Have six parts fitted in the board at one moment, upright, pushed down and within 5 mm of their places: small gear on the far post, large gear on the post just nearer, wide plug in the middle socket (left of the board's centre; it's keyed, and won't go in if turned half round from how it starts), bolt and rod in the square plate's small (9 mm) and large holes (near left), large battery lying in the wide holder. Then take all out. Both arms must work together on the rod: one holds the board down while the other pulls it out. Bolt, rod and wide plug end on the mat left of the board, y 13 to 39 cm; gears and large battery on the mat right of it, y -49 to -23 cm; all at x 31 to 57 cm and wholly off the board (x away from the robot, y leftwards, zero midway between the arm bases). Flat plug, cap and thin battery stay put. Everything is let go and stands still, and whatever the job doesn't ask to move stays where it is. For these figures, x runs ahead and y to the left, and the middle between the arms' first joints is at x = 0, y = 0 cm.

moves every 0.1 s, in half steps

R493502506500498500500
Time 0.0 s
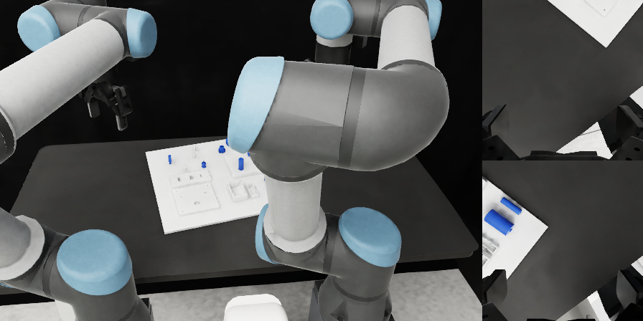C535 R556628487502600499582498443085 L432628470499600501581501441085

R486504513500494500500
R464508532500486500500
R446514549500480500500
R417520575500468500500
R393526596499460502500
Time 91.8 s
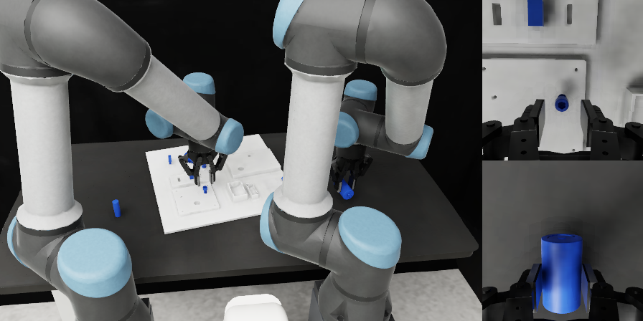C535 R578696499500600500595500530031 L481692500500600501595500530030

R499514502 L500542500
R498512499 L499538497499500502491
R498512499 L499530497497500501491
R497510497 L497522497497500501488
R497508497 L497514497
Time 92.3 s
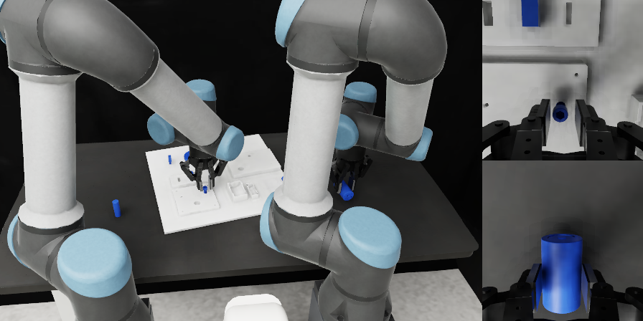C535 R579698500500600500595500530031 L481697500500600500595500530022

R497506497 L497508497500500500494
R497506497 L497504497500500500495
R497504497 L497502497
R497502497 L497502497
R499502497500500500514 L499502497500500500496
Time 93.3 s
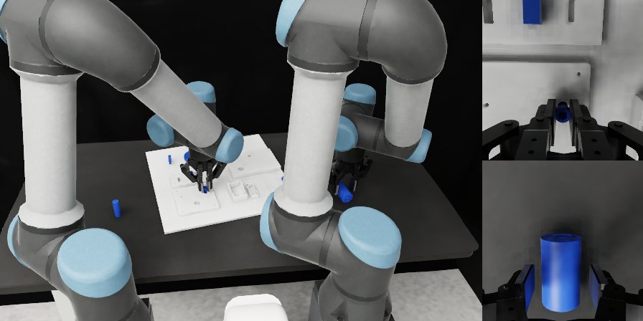C535 R578699499500600500595500530043 L481697499500600500596500530012

L500498500500500500488
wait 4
R499488502 L501490503
R499478502 L503480503
R499456502 L503466503
R500438500 L503452503
R489434504 L493446501
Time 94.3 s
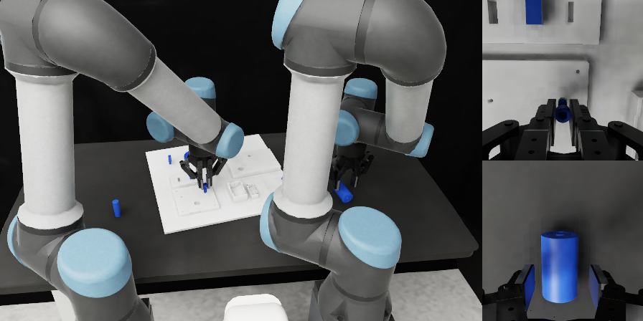C535 R578694499500600500595500530043 L481694499500600500596500530012

R478436510 L485442500
R445450526500500500487 L451450496
R417464540500500500487 L421460496
R375478562500500500487 L376474494
R345488577 L338484491
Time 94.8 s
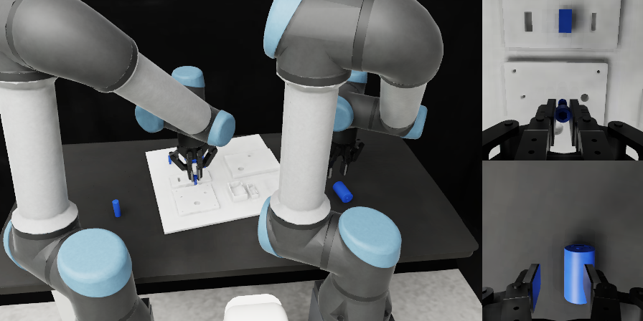C535 R572687503500600500595500530035 L474687499500600500596500530012

R320496588500500500495 L309492489
R305500594 L290498486
R296502599 L282500484
R291504599 L281500484
R289506600 L299512485
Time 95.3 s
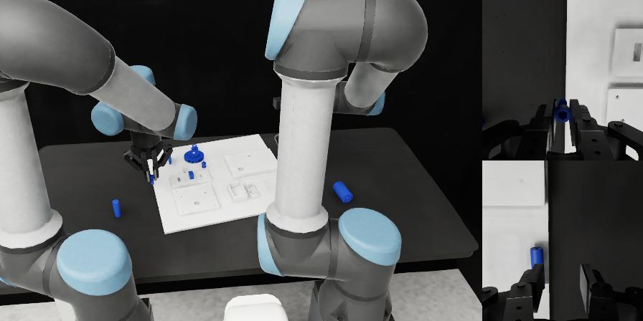C535 R542685519500600501595500530030 L441686497500600500596500530012

R289506600 L319522485
R289508600 L361542488
R289508600 L395560492
R289508600 L433562493
R289508600 L460558496
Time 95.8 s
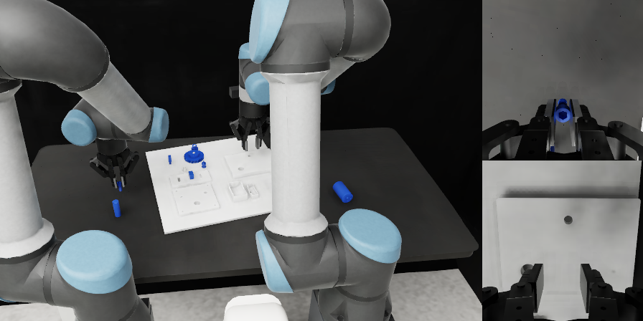C535 R511685535500600501595500530030 L421692496500600500596500530012

R290510599 L479542498
R292510598 L490528498
R307514589 L494518498
R321516582 L496510498
R354532565 L498506499
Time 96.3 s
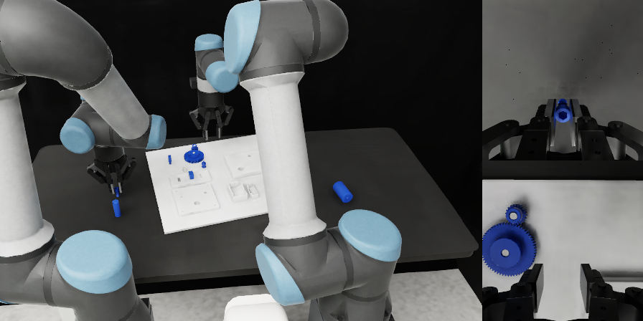C535 R481686550500600501595500530030 L420696496500600500596500530012

R381546553
R420552535
R447552521
R470542509
R483530504
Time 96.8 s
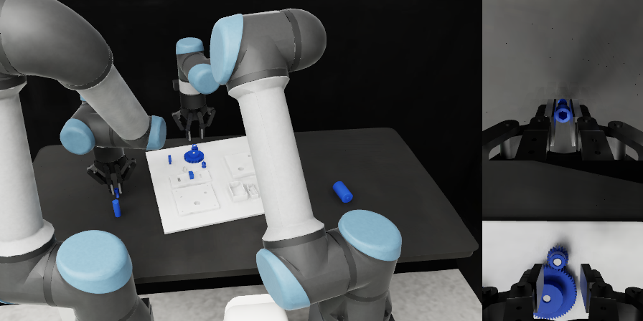C535 R469691555500600501595500530030 L419696496500600500596500530012

R491522500
R496516498
R496512498
R499512497
R499510497
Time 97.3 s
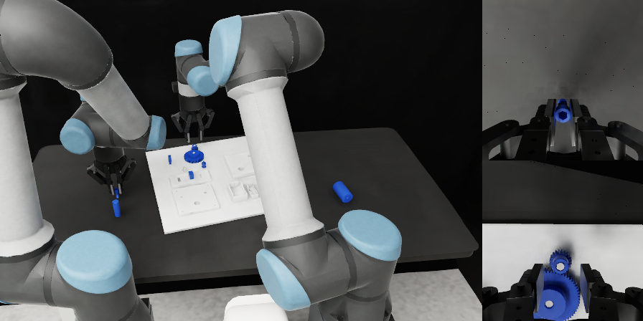C535 R469692555500600501595500530030 L419696496500600500596500530012

R499508497
R499504497
hold
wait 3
R500510500 L500504500
R500520500 L500508500
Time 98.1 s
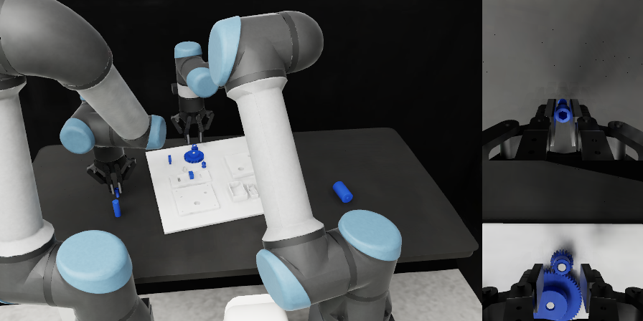C535 R469694555500600500595500530030 L419696496500600500595500530012

R499528502 L500512500
R499534502 L501514498
R500530500500500500494 L499516497
R500524500498500499494 L500516496
R500516500498500499491 L500514496
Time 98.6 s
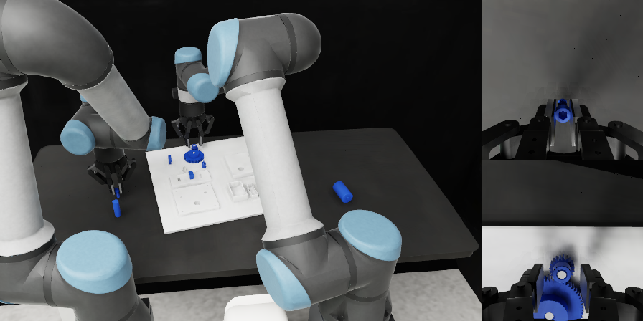C535 R469698555500600500595500530030 L420697496500600501595500530012

R500508500500500500491 L500512496
R499504502500500500492 L501510494
R499500502500500500494 L501510494
R499500502500500500494 L501508494
R499498502500500500495 L500506496
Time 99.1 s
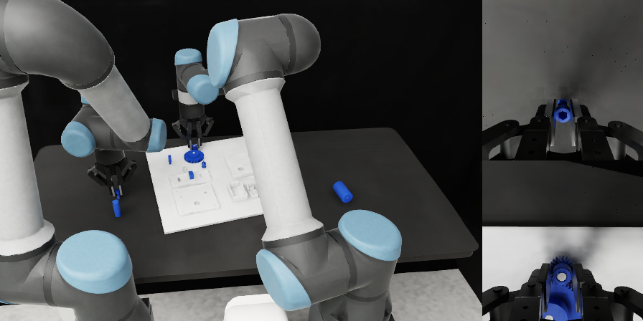C535 R469699555501600500595500530018 L420698496500600500596500530012

R499498502500500500495 L499502497500500500516
L498500499500500500516
R500498500500500500483 L500498500500500500516
R500498500500500500484 L500498500500500500516
R502498501500500500485 L500498500500500500507
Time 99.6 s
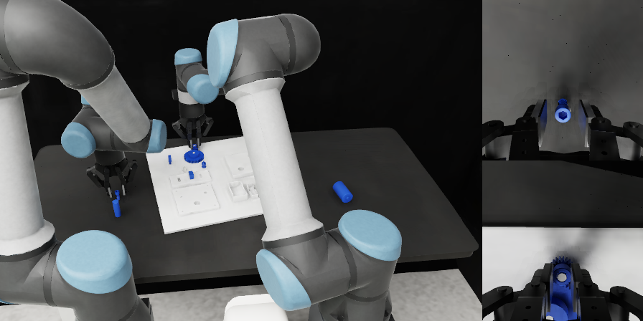C535 R468699555501600500595500530014 L420699496500600500596500530028

R502498501500500500486
R502498501500500500486
hold
R499488502
R498478504
R498462504 L499488502
R498448504 L499478502
R498438504 L499458502
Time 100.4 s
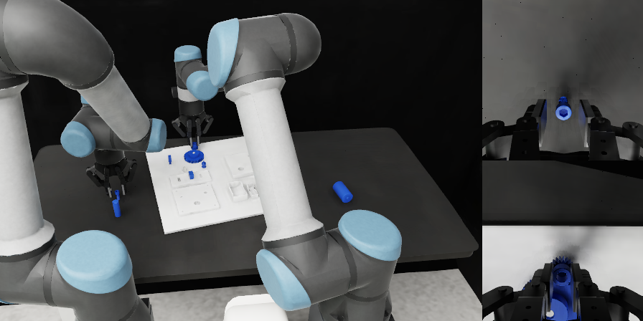C535 R468696555501600499595499530014 L420698495500600500596500530028

R499432502 L499440502
R516434494 L512438507
R532438486 L525438513
R570450469 L558452527
R604464456 L589464541
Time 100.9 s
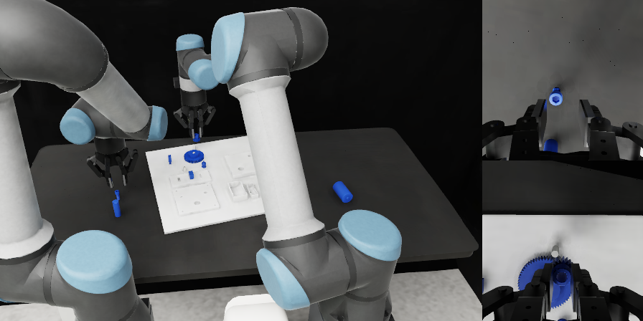C535 R472688554501600499595499530014 L422690496500600500596500530028

R642476439 L627476559
R671484428 L657486570
R690488419 L677492579
R701492413 L691498583
R709494409 L684502579
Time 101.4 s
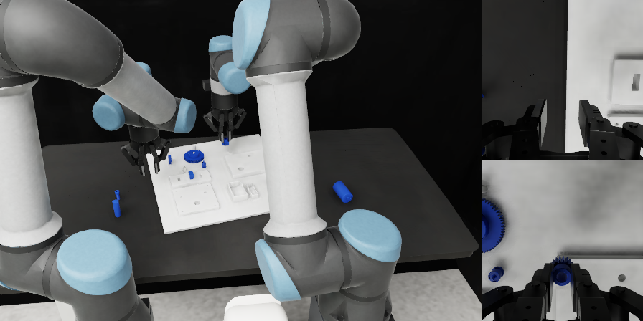C535 R497685544501600499595500530014 L445687507500600500596500530028

R711496406 L674504575
R712496407 L647514563
R712496407 L625522554
R711496406 L588528538
R711496404 L559532525
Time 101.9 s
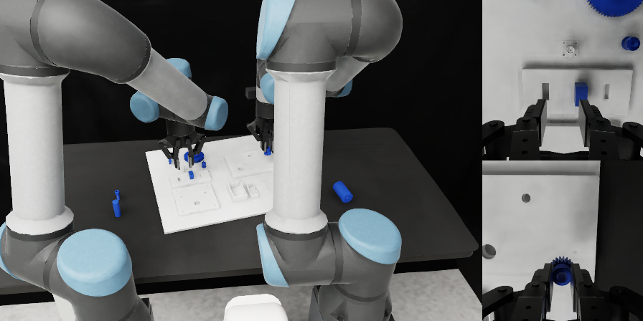C535 R526685531501600499595500530014 L465689515500600500596500530028

R704498407 L535526515
R696500410 L519518511
R669520423 L510512507
R643536436 L507506505
R603558453 L505504504
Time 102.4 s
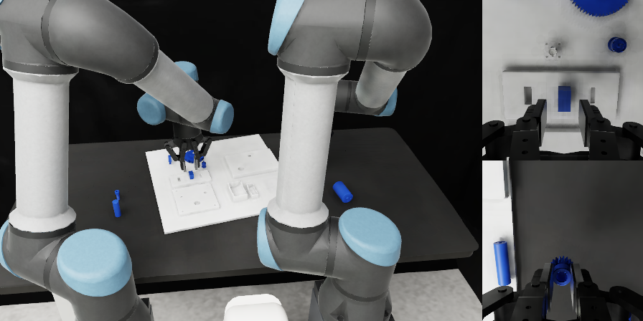C535 R556687518500600499595500530014 L469692516500600500596500530028

R572574466 L503504503
R544568480 L503502503
R523562486
R512542492
R505528493
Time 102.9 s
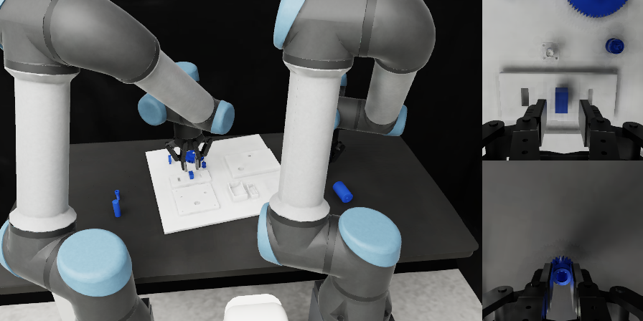C535 R563696515501600500595499530014 L469692517500600500596500530028

R502516496
R502510496
R502506496
R502504496
R501504498
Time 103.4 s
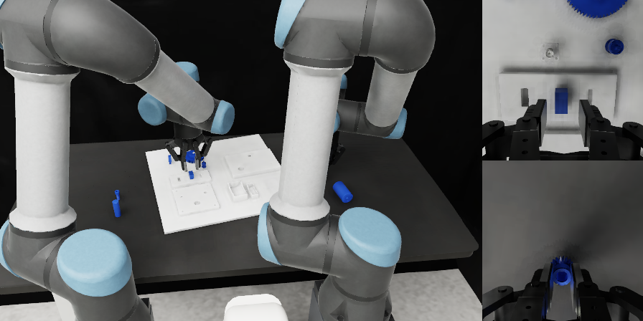C535 R564697515501600500595500530014 L469692517500600500596500530028

hold
hold
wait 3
R500502500 L497512501
R500506500 L497526501
R500510500 L497538501
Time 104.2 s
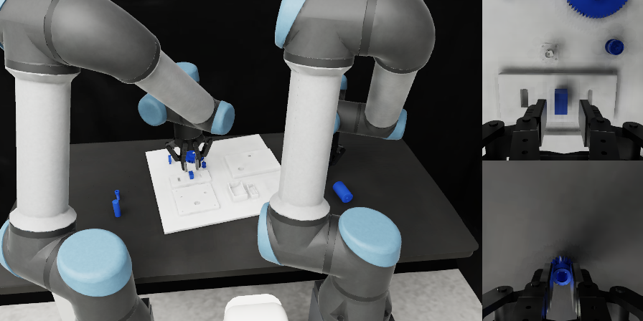C535 R564698515501600500595500530014 L469693517500600500596500530028

R500512500 L497546501
R500512500 L496542498500500500493
R500510500 L496534498500500500493
R500508500 L496522498500500500490
R498506499 L496514498500500500490
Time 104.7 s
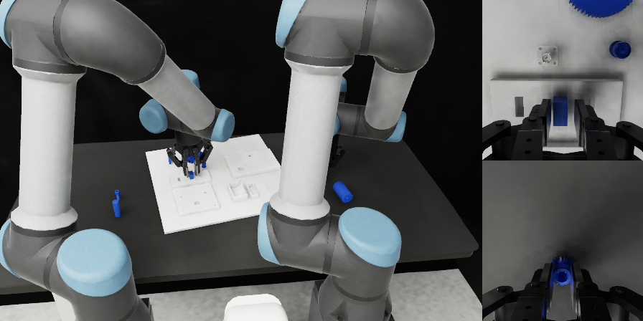C535 R564699515501600500595500530014 L469697517500600501596500529021

L496510498497500501495
L496506498497500501495
L496506498
R500500500 L498504499
R500500500500500500516 L500502500500500500495
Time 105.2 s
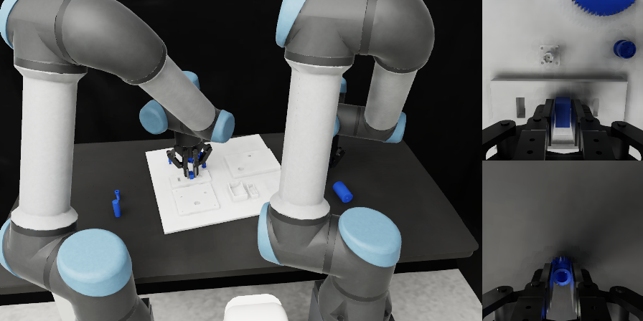C535 R564700515501600500595500530014 L469699517500600500596501529016

R500498500500500500516 L500500500500500500495
R500498500500500500516 L502498501500500500485
R500498500500500500516 L502498501500500500485
R500500500500500500512 L500498500500500500488
L500498500500500500489
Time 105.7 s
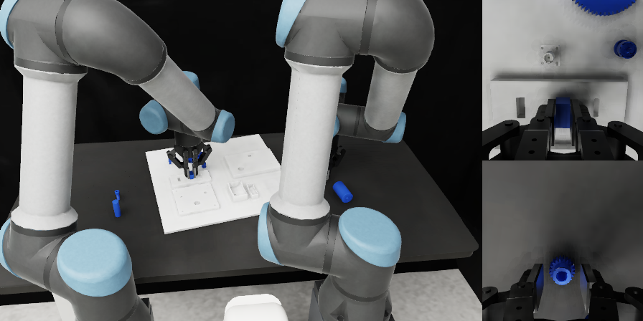C535 R564700515501600500595500530030 L469699517500600500596501529012

L500498500501500498489
hold
R500488500 L501488503
R500480500 L501480503
R500460500 L501466503
R499442502 L502454505
R482440507500500500518 L497446501
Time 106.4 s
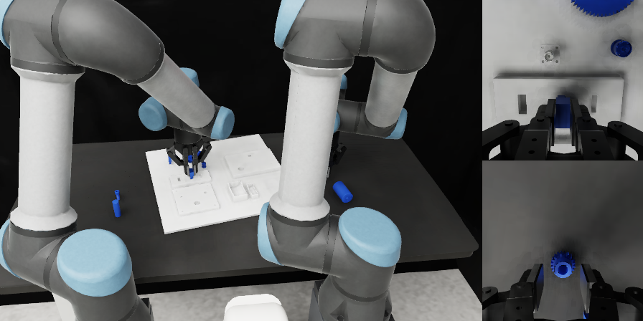C535 R563696514500600499595500530030 L469696517500600500596500529012

R463442515500500500518 L492440499
R425456527500500500518 L465448496
R392468538502500501518 L437456495
R354480550502500501508 L397468492
R324488559 L361478488
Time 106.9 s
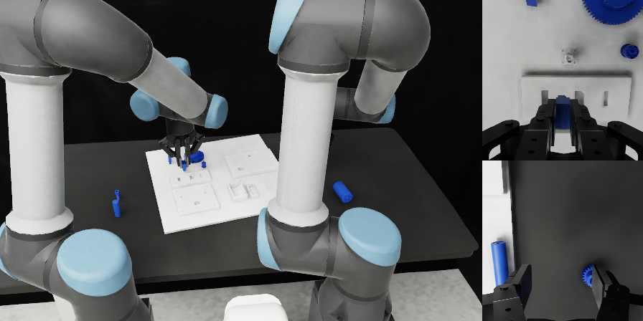C535 R552690518500600499595500530048 L462689517500600500596500529012

R305494564 L331488483
R291498566 L308494480
R285500568 L300498479
R281500569 L300498479
R281502569 L319512481
